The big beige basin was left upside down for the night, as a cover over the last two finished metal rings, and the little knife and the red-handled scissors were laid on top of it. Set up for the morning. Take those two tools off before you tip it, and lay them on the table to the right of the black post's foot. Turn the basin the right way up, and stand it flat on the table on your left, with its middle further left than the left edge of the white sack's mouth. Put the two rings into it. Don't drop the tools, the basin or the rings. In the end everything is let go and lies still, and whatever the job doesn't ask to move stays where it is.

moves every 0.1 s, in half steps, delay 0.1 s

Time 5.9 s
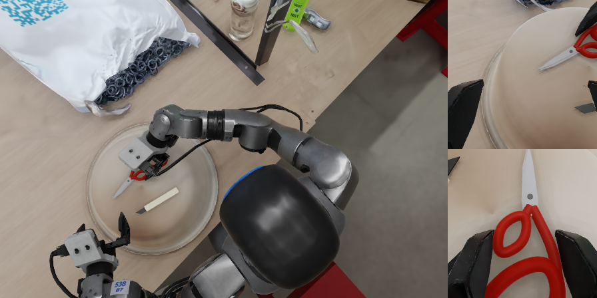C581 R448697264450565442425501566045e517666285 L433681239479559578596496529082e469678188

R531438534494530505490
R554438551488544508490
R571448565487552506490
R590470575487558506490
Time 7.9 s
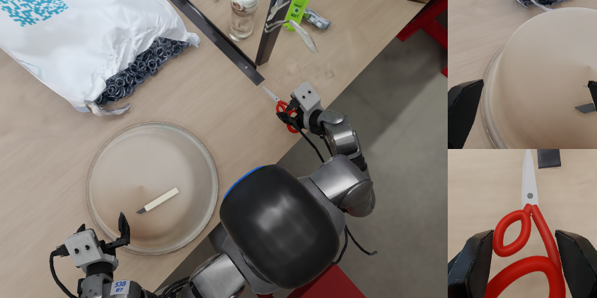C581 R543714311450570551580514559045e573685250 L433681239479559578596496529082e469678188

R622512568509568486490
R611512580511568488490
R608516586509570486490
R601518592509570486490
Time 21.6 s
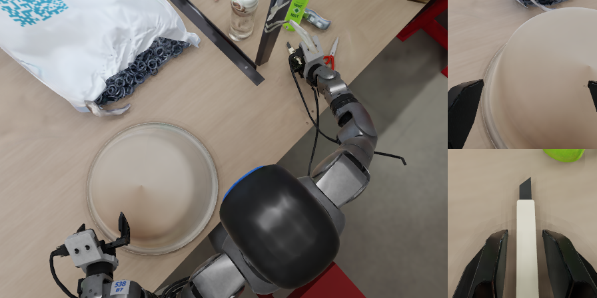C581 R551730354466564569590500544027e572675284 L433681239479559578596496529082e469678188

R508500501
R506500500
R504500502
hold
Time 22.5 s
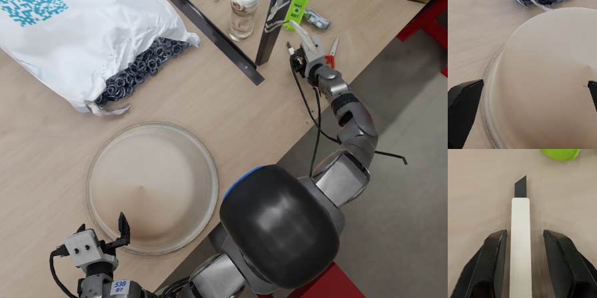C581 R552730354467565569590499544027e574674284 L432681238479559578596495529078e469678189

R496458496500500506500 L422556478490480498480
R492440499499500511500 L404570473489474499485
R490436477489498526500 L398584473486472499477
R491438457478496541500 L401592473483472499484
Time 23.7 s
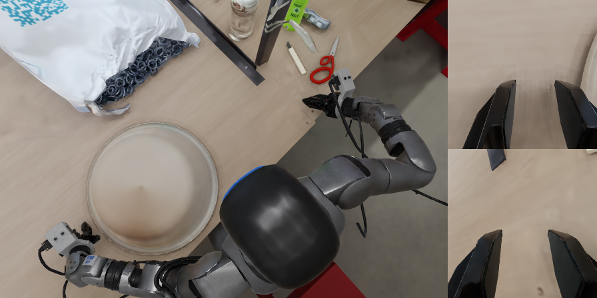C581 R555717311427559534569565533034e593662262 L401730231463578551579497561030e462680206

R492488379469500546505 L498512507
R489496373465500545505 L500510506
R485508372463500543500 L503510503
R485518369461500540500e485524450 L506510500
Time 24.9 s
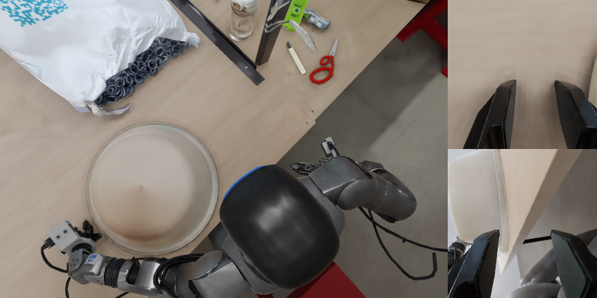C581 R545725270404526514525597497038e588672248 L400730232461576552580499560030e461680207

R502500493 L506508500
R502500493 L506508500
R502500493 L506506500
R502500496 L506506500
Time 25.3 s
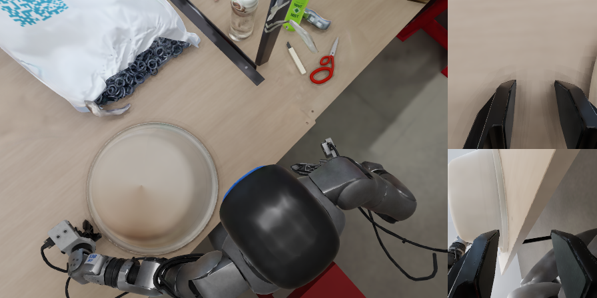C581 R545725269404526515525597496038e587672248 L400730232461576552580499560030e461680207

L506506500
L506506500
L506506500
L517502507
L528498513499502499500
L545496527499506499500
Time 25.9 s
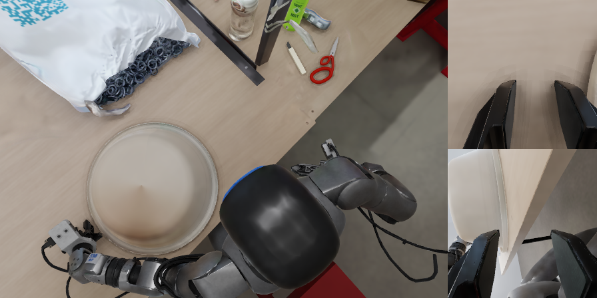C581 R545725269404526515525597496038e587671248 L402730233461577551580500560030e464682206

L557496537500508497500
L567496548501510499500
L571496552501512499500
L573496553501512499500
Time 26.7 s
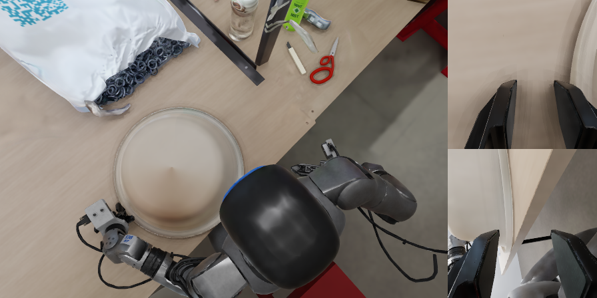C581 R545725269404526515525597496038e587671248 L425730246467577554585499552028e478692205

L545498532500508500500
L524498518501506499500
L513498512
L508498509
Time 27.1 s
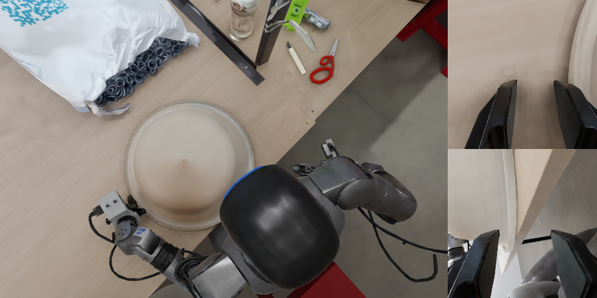C581 R545725269404526515525597496038e587671248 L429730249468578555587500550028e482693205

L507498507
L507498507
L507498507
L505498506
L504498504
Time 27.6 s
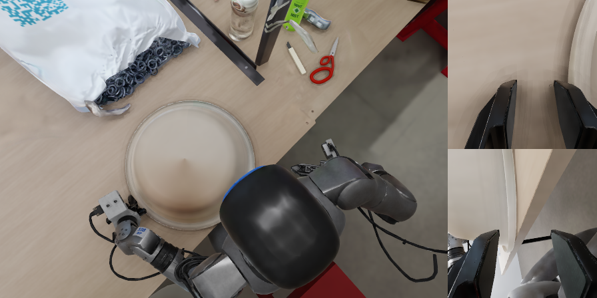C581 R545726269404526515525597496038e587671248 L430730250469578555587499549028e482693205

L501498504
hold
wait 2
L485496516501512501500
L471496531501522501500
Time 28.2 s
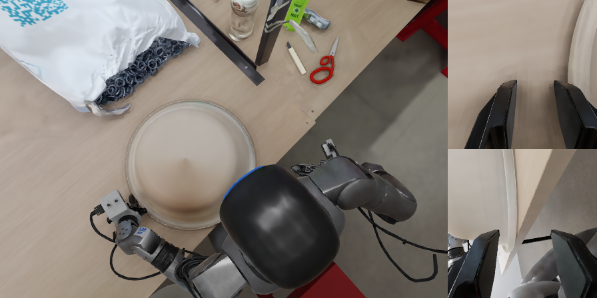C581 R545726269404526515525597496038e587671248 L430730251471578556588499547029e480692206

L464496550501534501500
L462498560499540501500
L472502565499542501500
L479508564497540500500
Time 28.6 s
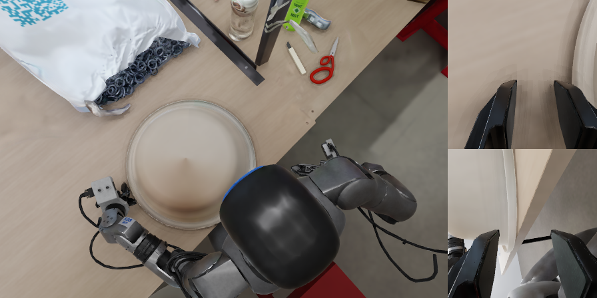C581 R545726269404526515525597496038e587671248 L424729263485577562597498525029e471688211

L502508544499528501500
L520506525499516501500
L539500514500506503500
L557500513
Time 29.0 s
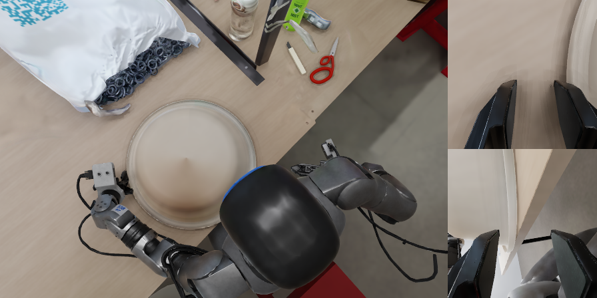C581 R545726269404526515525597496038e587671248 L427730269494577564599498512029e468687216

L564498512
L566498511
L562498509
L559498509
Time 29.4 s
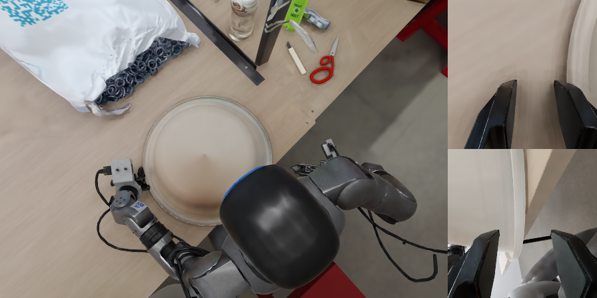C581 R545725269404526515525597496038e587671248 L440730272494576564599498511029e475691214

L541498507
L527498503
L508498501
hold
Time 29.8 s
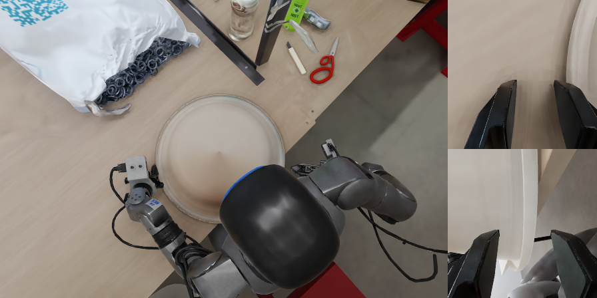C581 R545725269404526515525597496038e587672248 L446730273494577564599498512029e479693213

hold
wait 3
R490504501
R480506502
R467510502
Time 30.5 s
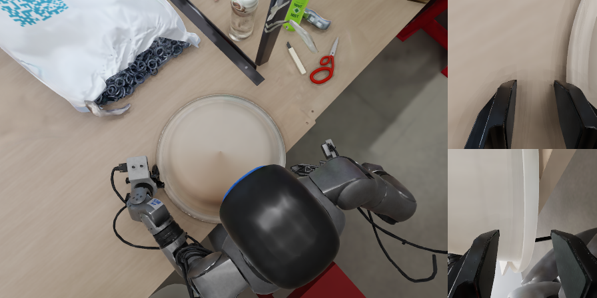C581 R544726269405526515525597496038e587672247 L446730273494577563599498512029e479693213

R459510505
R459506505
R461502505
R471482504502498506500
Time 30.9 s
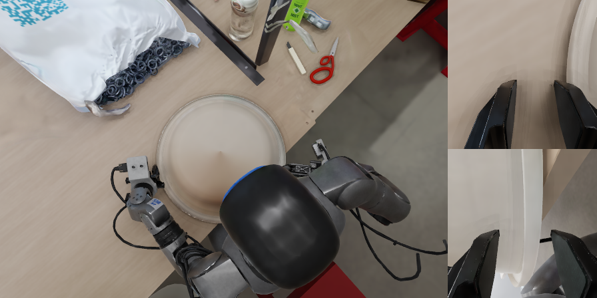C581 R538727270405526515526597496038e586674247 L446730273494577563599498512029e479693213

R480464504504500510500
R484444503503500519500
R483430507505500527500
R474414510508498539500
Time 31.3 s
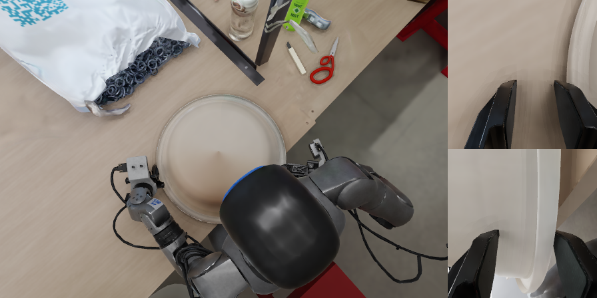C581 R535722269403521516520598496039e586672245 L446730273493577563599499512029e479693213

R467406511510498545500
R461402510510500545500
R458400510509500543500
R455396510507500542500
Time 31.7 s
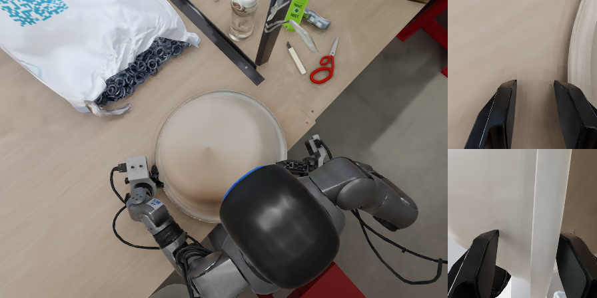C581 R529705271401495516495600501039e587670244 L446730273493577564599499512029e479693213

R455394510507498542500
R454394509509500540500
R454394509508500539500
R451394508506500540500 L472492487505498503500
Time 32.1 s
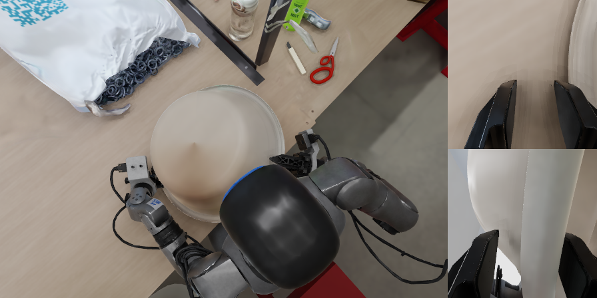C581 R523690272405475516475597504039e587670243 L446730273493577564599499512029e479693212

R451394508507498542500 L444482473512498508500
R451398506507498542500 L412460447520494514500
R453404504508498539500e463538498 L399444429526494517500
R464426502505498530500e466532495 L405422414530492519508
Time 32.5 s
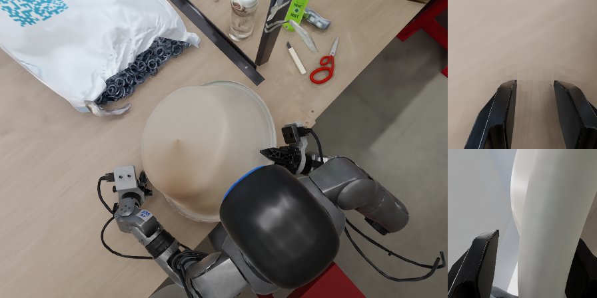C581 R513672274414451515451587508039e583675242 L433725264487571570599504514029e476691206

R475446498506496522500 L415408407531492520508
R483476499505496512461 L434394401530492522509
R485492498504498507461 L443380403530492524505
R489498497501498504476 L456372402527492524507
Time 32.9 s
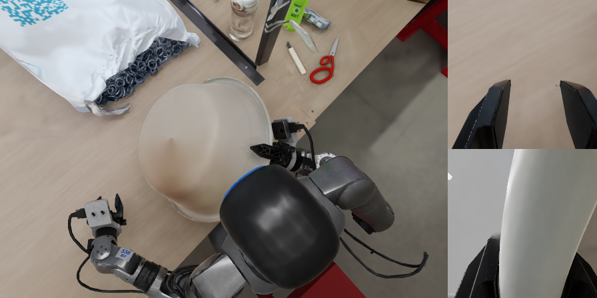C581 R510667275418444514445583509019e579678242 L422710247478557579598512519040e475687196

R493496495503498503481 L463366404524490524505
R495494494503498503481 L469360407523490523500
R495492494503498503481 L474358411520490520500
R495492494 L480356414516488518500
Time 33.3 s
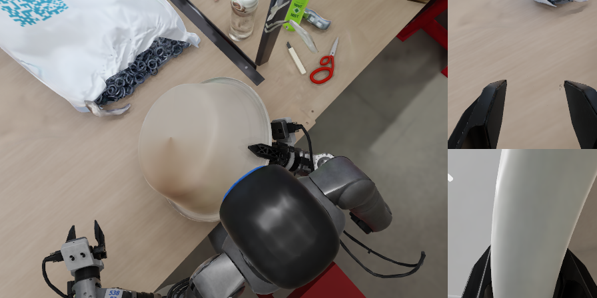C581 R509668275418444515445583509019e578679242 L416688232468544584595521525045e474681188

R498492494 L484356415515488516500
R496492496 L486358424515488516500
R497494497 L489364430515486514500
R500494497 L492398446512488508500e491446468
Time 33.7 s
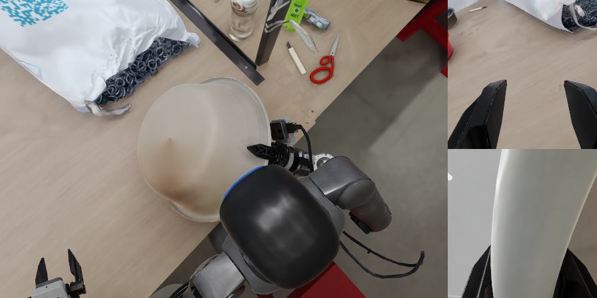C581 R509668275418444514445583509019e578679242 L414663219460534585591528532045e471673182

R501494499 L495428459510492505500e499454472
R501494499e491504492 L497460479507496502500
R503496500e491504492 L495474488505496503500
R503496500 L496488493
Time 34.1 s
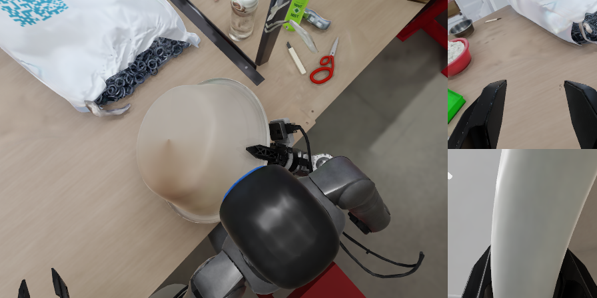C581 R508667274419443513444582508019e578679242 L414655215457531585589528535045e470668179

L496490493
L498492494
L498492494
L498494494
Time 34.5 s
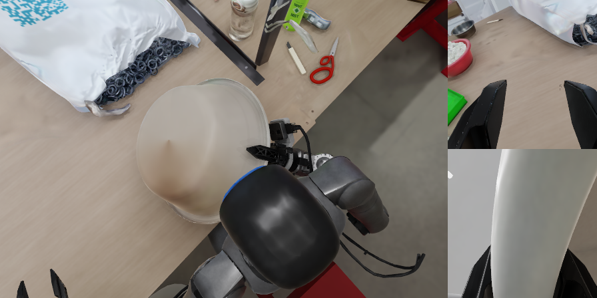C581 R509667274418444513444583509019e577680241 L413655215456530585589529536045e470667179

L497496497
hold
hold
hold
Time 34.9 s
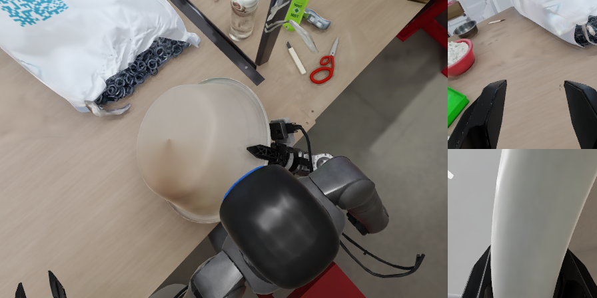C581 R509667274419443513444582509019e577680242 L413654214456530584589529537045e470667179

hold
R496494501507498502490
R491488502514496506490
R481474503531492510490
R474466504543488512490
R469472501553486512490
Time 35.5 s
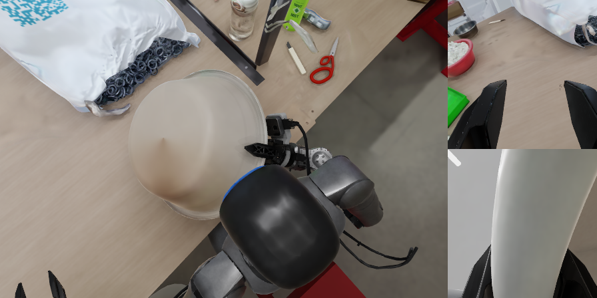C581 R506662274423437499437576519019e574683248 L413654214456530584589529537045e470667179

R469480495556486509490
R468496488556486503490
R468502485559486501490
R468510483559486501490
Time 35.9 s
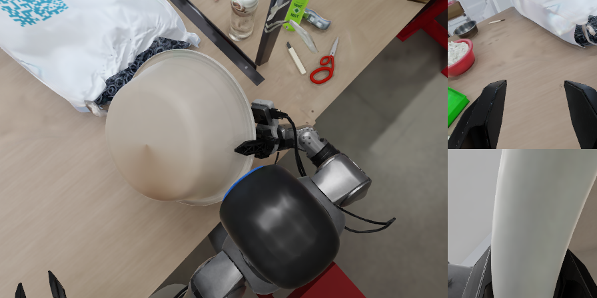C581 R501658272428437471430564533019e569687260 L413654214456530584589529537045e470667179

R467516481560486498490
R467522478560486498490
R469526480560488498490
R469528480561488499490
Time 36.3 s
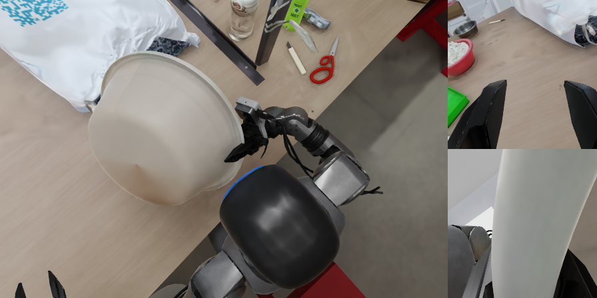C581 R496661267434453442425549545019e564686272 L413654214456530584589529537045e470667179

R468530483561488499490
R467532484562486501490
R467532487562488501490
R468534488562488501490
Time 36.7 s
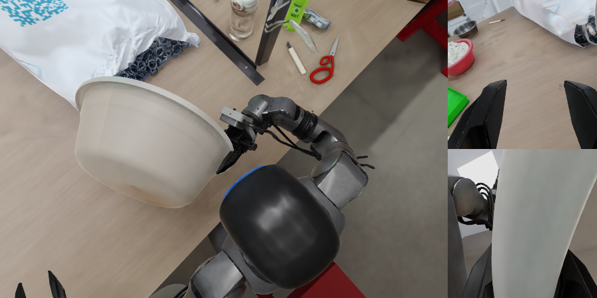C581 R492666262443478421419532549019e559684282 L413654214456530584589529537045e470667179

R468536491564488502490
R468538491562486501490
R465534494563488505490
R466538498563488505490
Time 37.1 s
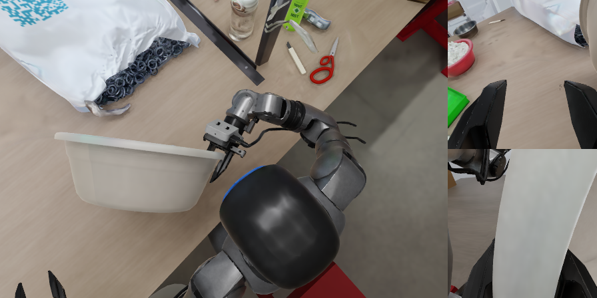C581 R489672257455510411413515546019e551679290 L413654214456530584589529537045e470667179

R466540501563488505490
R464538502563486508490
R463538503563488508490
R461538508565488509490
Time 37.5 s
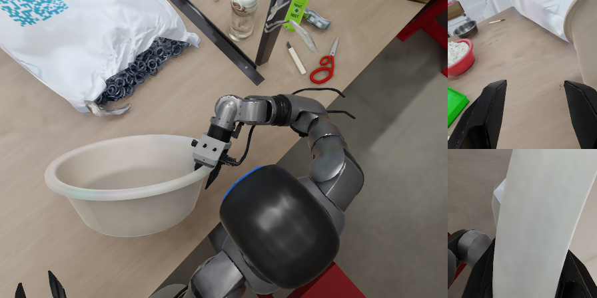C581 R486680255468542415407500536019e543673295 L413654214456530584589529537045e470667179

R460538509563486511490
R455538513563484514490
R452538516561484515490
R443544526561488515490
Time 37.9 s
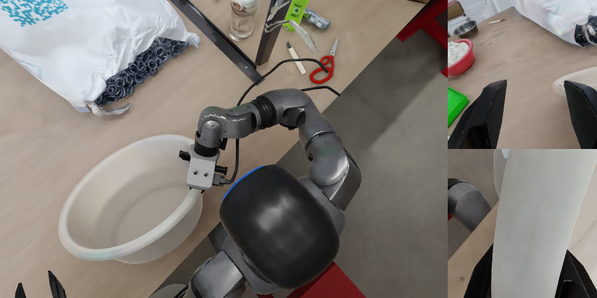C581 R482687252480571433402485513017e532665297 L413654214456530584589529537045e470667179

R438548536561490515490
R433544527557484522490
R432542520554478524490
R434538510547474525490
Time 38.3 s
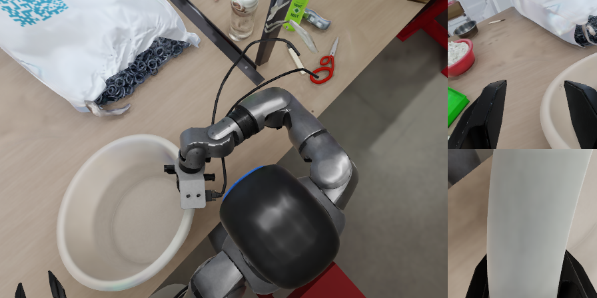C581 R475695252483588455404475488016e522660294 L413654214456530584589529537045e470667179

R438532502541470525490
R442526498534470526490
R447520494530470524490
R451514490526472523490
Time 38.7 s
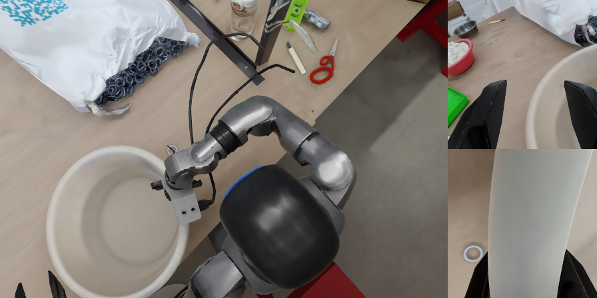C581 R468702249481594470412470462017e515658289 L413654214456530584589529537045e470667179

R453510489523474523490
R459514496517480519490
R464516502515486516490
R473520508509494513490
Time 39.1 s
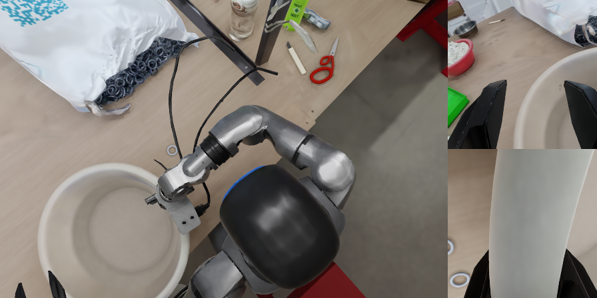C581 R464705246478595476421469448018e511657284 L413654214456530584589529537045e470667179

R477520510506500510490
R479520513504502507490
R479516513504502507490
R479510513502502509490
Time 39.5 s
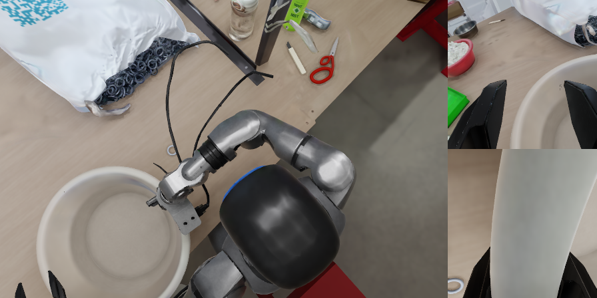C581 R464711246478595478423469445018e510659283 L413654214456530584589529537045e470667179

R480506510501504510490
R478500511502504509490
R478494511504504510490
R478490511504504510490
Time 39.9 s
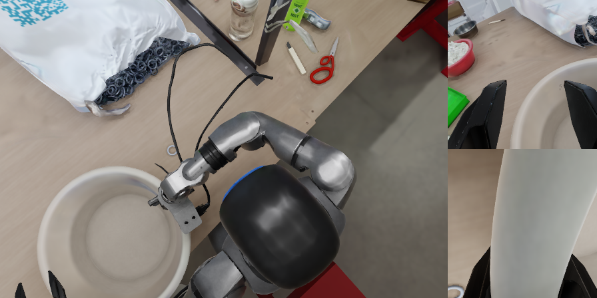C581 R464713246478595477423469445018e511660282 L413654214456530584589529537045e470667179

R478490511502502509490
R478490511502502509490
R478490514502504509490
R481488512502504509490
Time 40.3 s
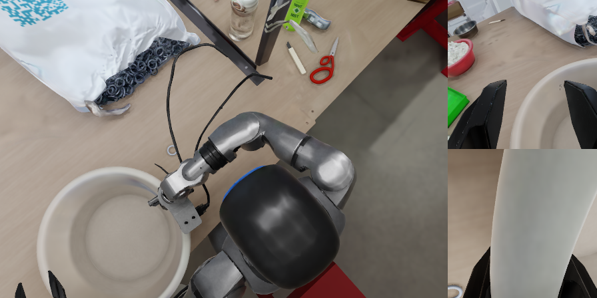C581 R463713246477595478423469444018e511660282 L413654214456530584589529537045e470667179

R485490508501504507490
R490494506
R493496504
R496498501
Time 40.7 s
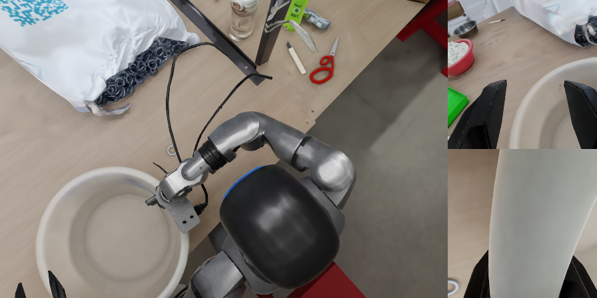C581 R462712247475594479424467445018e510660282 L413654214456530584589529537045e470667179

R499498501
hold
hold
R500500500500500500525
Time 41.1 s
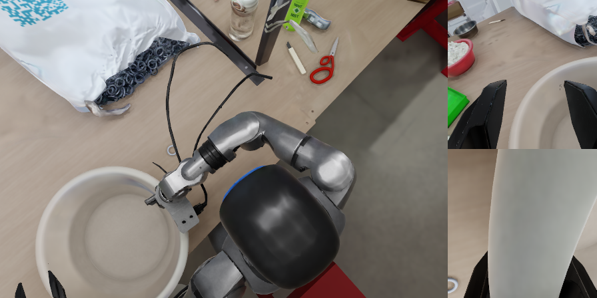C581 R461712247474594479423467445017e510660282 L413654214456530584589529537045e470667179

R500500500500500500525
R502482506500498500519 L510514526494506500500
R505464512 L520528552490510498500
R512440519 L536546589482520498500
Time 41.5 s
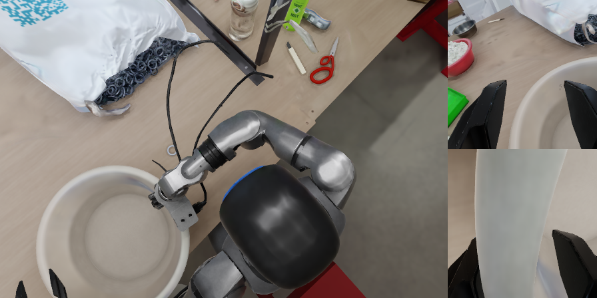C581 R461710249473594481423467445041e511659283 L414655216457532584589529535045e470667179

R516426518 L544556610478524496500e495508510
R524420518495502497500 L555560622475526496500
R530422516492508497500 L559560624476528494500
R551434516483522496500 L565558621475528496500
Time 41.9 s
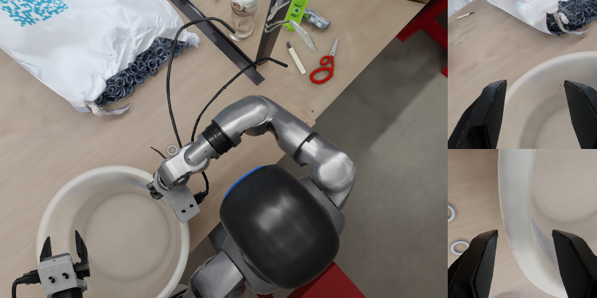C581 R464696255473594481422467447041e515653291 L422665238471545584594532515045e467668182

R568446517478536496500 L568560616472528496500
R582452520473542494500 L579562609469530495500
R585454523472542496500 L585564604466530495500
R589456536471542494500 L592568589462532496500
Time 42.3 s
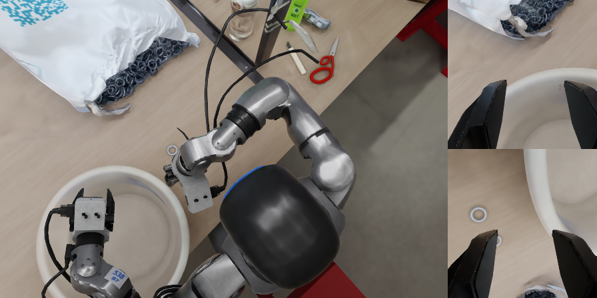C581 R476687261469592476411463474041e527652299 L435673259487559580594532492045e460665190

R592460547471540494500e608492538 L596572575458534495500
R597470558471540494500e634490528 L593580559453534496500
R600482564468538494500 L588584551453534499500
R602500564472534493500 L579594537450532501500
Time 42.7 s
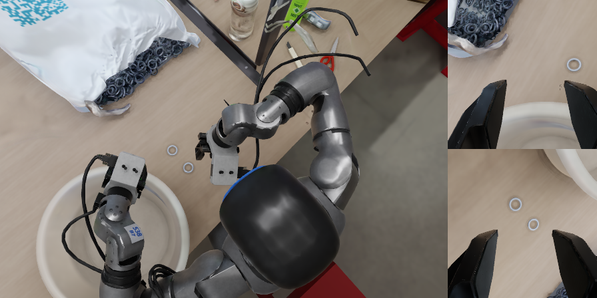C581 R492682272465589471406465504041e546651304 L450682272502573568590528467045e452661203

R601506568479530495500 L566594529451530506500
R598520565486528494500 L555596520453526510500
R594532566491526492500 L551594516455526513500
R590542565498526491500 L545594505457526514500
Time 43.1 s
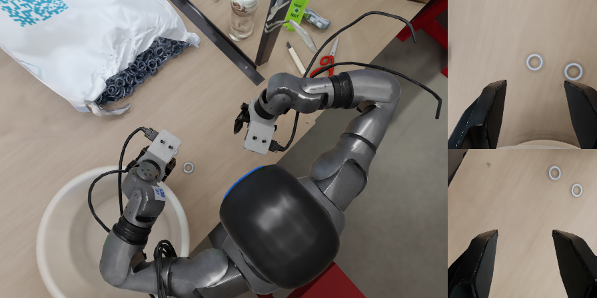C581 R515688287467589469408477533041e574646296 L466700277513591539579515440045e451662221

R591548566501526489500 L540592497458526516500
R590544559504524486500 L531594481461526516500
R590540556508524485500 L522592470464526516500
R565526544509518489500 L509568474474520513500
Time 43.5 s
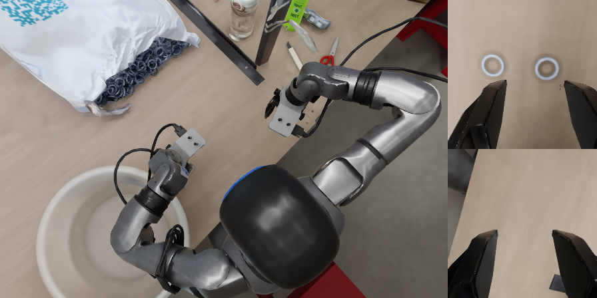C581 R532698296473592473413488547041e582637289 L472716274511598514569503428045e454664231

R536510538510510496500 L504546483482514510500
R510498526507504502500 L499518499494508508500
R515504505 L499504508501506504500
R511504498 L499494514505504503500
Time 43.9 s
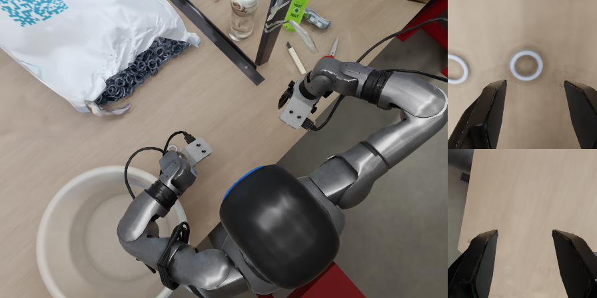C581 R538699302473594480416487552041e584635287 L473725269507600501564496423045e456666234

R510506496 L500492516505504503500
R507506496 L499492514505502503500
R507506496 L499492514505502503500
R506504495 L499492514
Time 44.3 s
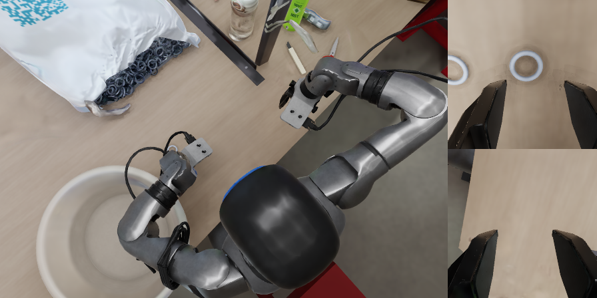C581 R539700302474594479416488552041e584636287 L474725269507600502563497423045e456666234

R503502497 L499492511
L501494507
L501498504
hold
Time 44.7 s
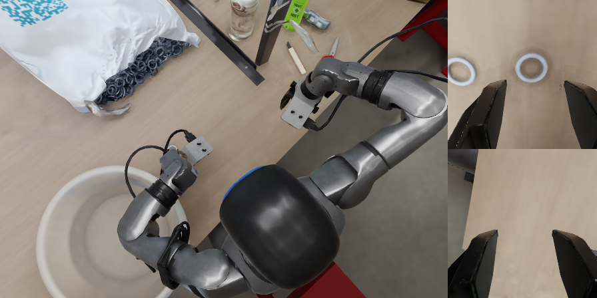C581 R540700302475594479416489552041e584636287 L473724270506600503563499422045e456666234

hold
hold
hold
L500508503
L500518503
